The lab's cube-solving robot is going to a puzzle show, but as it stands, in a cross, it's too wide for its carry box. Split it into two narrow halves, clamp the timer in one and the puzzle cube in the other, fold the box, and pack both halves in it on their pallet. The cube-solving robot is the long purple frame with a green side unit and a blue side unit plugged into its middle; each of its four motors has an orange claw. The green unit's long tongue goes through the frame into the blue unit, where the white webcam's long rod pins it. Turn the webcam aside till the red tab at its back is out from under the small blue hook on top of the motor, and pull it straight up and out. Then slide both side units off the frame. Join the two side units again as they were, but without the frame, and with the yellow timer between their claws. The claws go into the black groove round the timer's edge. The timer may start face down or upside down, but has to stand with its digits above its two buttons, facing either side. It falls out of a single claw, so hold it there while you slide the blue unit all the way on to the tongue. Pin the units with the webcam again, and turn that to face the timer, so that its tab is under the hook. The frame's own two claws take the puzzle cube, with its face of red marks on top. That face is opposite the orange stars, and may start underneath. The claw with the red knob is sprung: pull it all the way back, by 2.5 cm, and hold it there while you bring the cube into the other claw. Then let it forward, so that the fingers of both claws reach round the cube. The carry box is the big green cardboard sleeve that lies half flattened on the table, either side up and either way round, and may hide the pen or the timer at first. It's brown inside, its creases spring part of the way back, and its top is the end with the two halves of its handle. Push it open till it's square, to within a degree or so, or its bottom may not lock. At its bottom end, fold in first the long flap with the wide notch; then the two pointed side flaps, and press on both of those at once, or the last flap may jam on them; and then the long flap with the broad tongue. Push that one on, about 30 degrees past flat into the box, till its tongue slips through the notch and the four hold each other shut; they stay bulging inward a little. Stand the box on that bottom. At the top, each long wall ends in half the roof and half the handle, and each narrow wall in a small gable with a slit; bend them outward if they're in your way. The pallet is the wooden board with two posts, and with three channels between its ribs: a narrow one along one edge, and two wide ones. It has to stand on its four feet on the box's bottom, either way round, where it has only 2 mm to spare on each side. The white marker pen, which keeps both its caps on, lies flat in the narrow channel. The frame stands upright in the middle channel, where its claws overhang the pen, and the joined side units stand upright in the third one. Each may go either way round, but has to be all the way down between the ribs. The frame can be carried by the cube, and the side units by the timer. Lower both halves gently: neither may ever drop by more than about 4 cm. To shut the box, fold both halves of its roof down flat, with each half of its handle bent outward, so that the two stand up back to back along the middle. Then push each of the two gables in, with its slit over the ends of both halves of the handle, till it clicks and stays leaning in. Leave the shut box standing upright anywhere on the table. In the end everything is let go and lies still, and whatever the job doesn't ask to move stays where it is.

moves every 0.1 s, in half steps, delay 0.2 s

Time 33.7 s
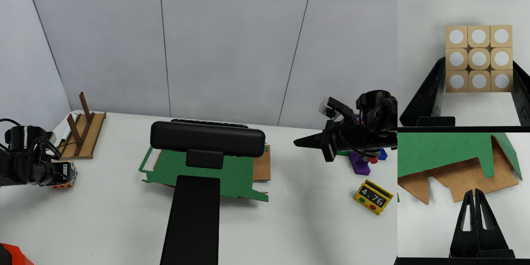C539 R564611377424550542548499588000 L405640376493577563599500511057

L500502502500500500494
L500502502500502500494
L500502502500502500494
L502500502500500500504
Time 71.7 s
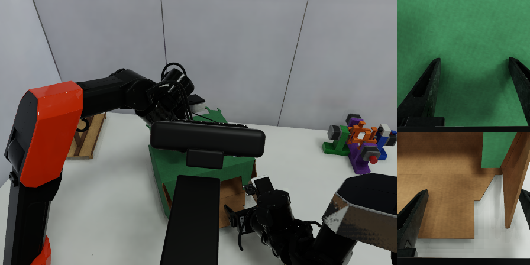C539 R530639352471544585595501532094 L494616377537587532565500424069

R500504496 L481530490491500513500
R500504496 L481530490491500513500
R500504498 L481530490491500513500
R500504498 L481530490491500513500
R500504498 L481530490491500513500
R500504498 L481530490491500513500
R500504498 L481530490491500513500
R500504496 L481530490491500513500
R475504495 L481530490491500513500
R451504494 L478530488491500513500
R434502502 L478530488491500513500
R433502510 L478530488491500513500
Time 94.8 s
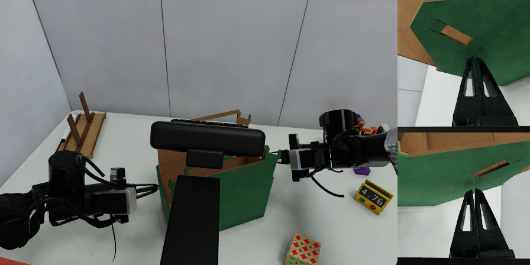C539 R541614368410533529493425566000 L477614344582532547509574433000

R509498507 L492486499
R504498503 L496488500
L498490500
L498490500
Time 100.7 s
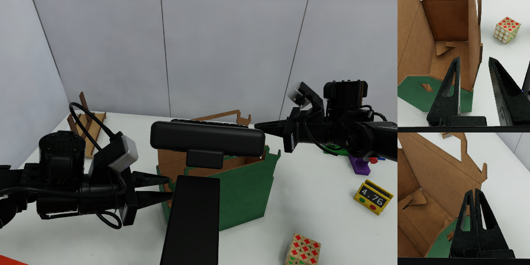C539 R534594371414528543545498589000 L490596328589532533534502406029

R481516510 L554520518
R495508513 L535514510
R497504512 L515508504
R496504521 L504500502500498500471
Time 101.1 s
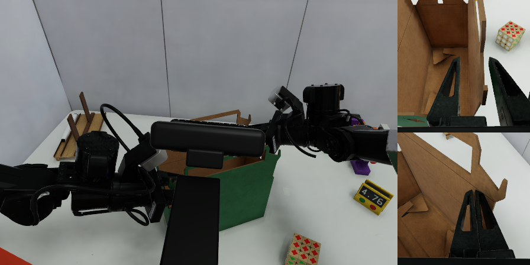C539 R527597373414529542543499590000 L499599331588534533534502406029

R493504527 L502496502500498500471
R490508531 L500496500500500500484
R489510529
R489512529 L502498496504502500500
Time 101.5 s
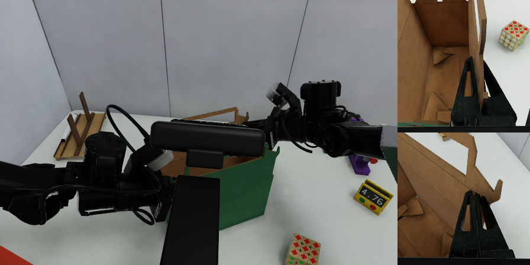C539 R526597376414528542544498590000 L500599332587534534536502407002

R489516529 L502498496506502501500
R489520529 L503498494508502501498
R491526527 L503498494508500501498
R493534527 L503498494508502501498
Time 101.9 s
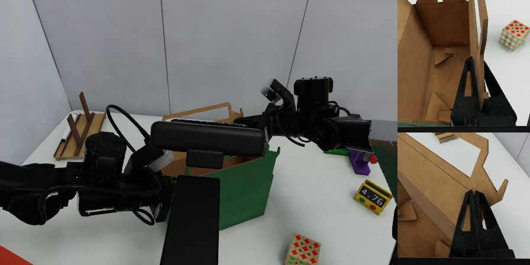C539 R524597381413527542543498590000 L500599332587534535536505407002

R495542527494500499500 L503496494510502503498
R495552525492500497500 L503496494510502503498
R497562525491502495500 L503498494508502501498
R499570522489502495500 L503498494508502501498
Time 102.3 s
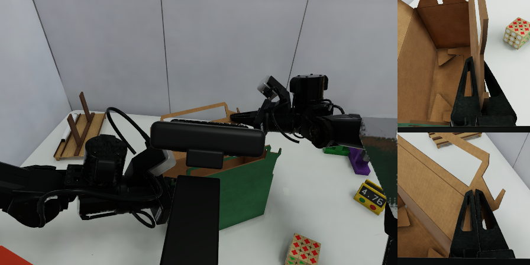C539 R522596385413524542542496591000 L500599332586534537536511407002

R500500500500500500500 L500500500500500500498
R500500500 L500500500500500500498
hold
hold
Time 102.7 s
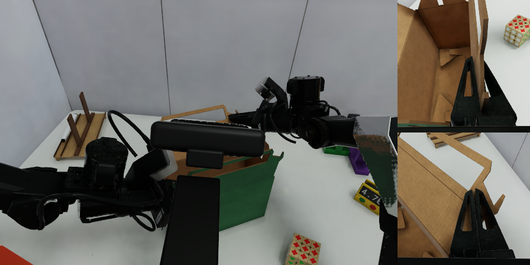C539 R522598386413525542542497590000 L501600331586534537534515407002

hold
hold
R502504500484504500500 L500500500502500500528
R504506498468506498500 L500500500502500500528
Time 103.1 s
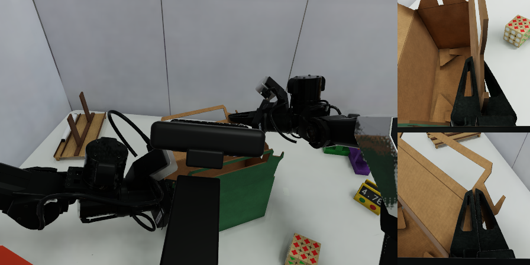C539 R522597386413524542542496590000 L501600331586534537534515407002

R506504497464508498500 L500500500502500500520
R504502500464508498500
R504506500461508497500
R504506500459508497500 L500504498502500502500
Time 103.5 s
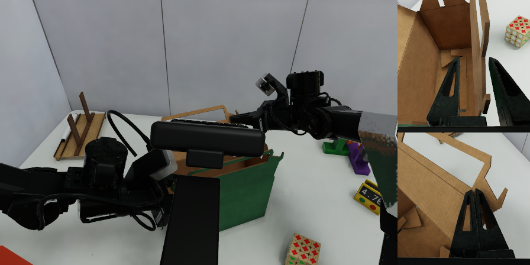C539 R522598385414533540546514588000 L501599331586533538535516407029

R504506502460508499500 L500504498
R504510503462508499500 L502504498
R500520514466508498500 L502502498502500502500
R497528523470506498500
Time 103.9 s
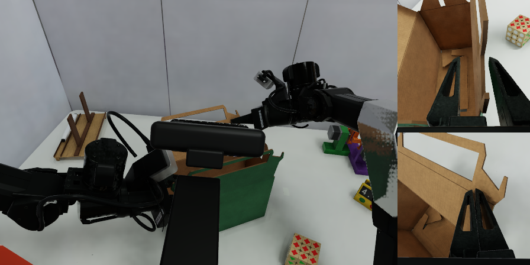C539 R523599384416544533550537578000 L501599331586533539535517408029

R493536525484504498500 L502502498
R493538525494502499500 L500502498502502502500
R496538517 L500504498
R495538513
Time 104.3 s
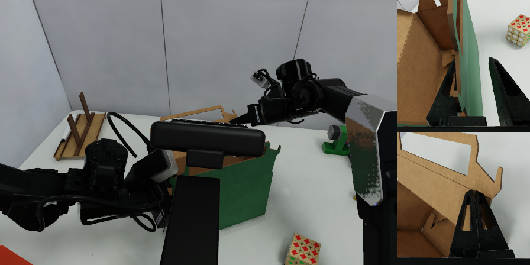C539 R522603387418549529553548569000 L501599331586533539535518408029

R518508502502498498500 L502504498502500500500
R541478493505494495500
R557452489510494497500 L502504498
R540462497508500499500
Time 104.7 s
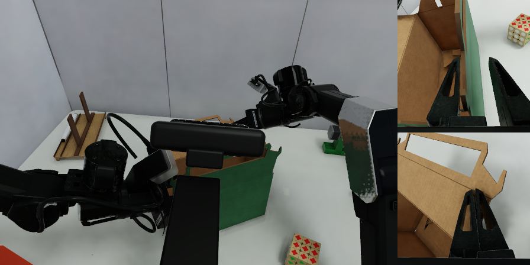C539 R523606388418550528552547571000 L501600331586533539535520408029

R541474485514498500500 L491502507511494507500
R551478470522494499500 L482504514522488512500
R557478469522496499500 L481504512519488510500
R558482465526496501500 L479504513521488510500
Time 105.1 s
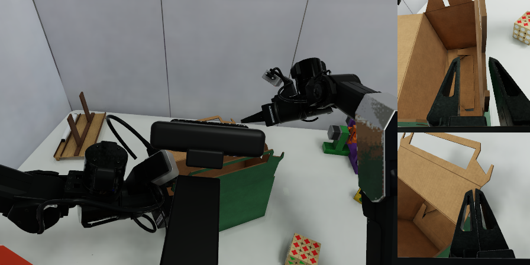C539 R532601386417548529550540577000 L500600332583533544537526411029

R559492457530494502500 L476502517525486511500
R548498464522498501500 L481502512519488508500
R548498464522498501500 L481504512519488510500
R551496458530494502500 L478504517524486513500
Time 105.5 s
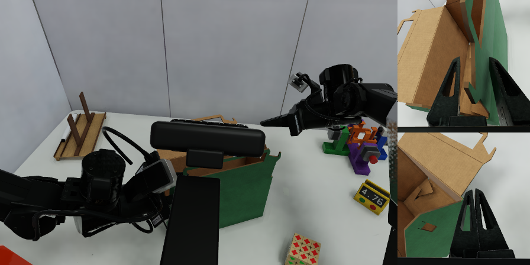C539 R543598380416542534547525585000 L496601336576531557542543420029

R548498466520498502500 L483506512518490512500
R548496466522498501500 L483506510518488512500
R552496460529494503500 L480506515522484516500
R546500466521500504500 L485510510516490512500
